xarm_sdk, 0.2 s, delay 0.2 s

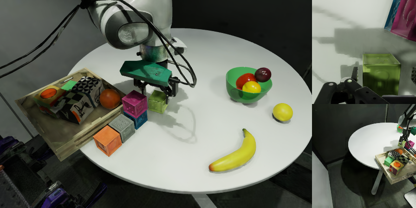R 589 -98 45, -1 1 -100, -23 97 1, 83. Camera 202 -407 492, 57 45 -69, 60 -80 -3
arm.set_servo_cartesian([589.4, -97.7, 45.4, 179.2, -0.5, -166.9])
arm.set_gripper_position(805)

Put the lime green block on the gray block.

arm.set_servo_cartesian([599.5, -101.9, 36.7, 179.7, -0.1, -166.9])
arm.set_gripper_position(234)
